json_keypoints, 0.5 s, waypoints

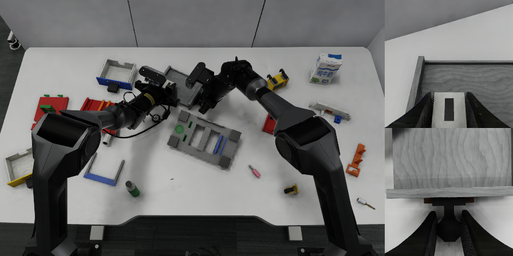R 472 -12 17, 17 34 -92, 89 -46 -1, 21. L 512 101 45, 77 -40 -50, -47 -89 -1, 28. Camera -14 16 840, 43 1 -90, 2 -100 0
{"right": {"points": [452.1, -53.0, 128.0, 454.1, -2.3, 17.3, 490.8, -21.4, 16.9]}, "left": {"points": [420.3, 148.5, 105.2, 501.2, 79.7, 44.4, 523.4, 122.0, 44.9]}}

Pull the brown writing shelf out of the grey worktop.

{"right": {"points": [444.1, -70.0, 127.5, 455.1, -24.5, 16.5, 472.9, -33.7, 16.3]}, "left": {"points": [420.2, 148.3, 105.5, 507.5, 91.8, 44.8, 516.8, 109.5, 45.0]}}
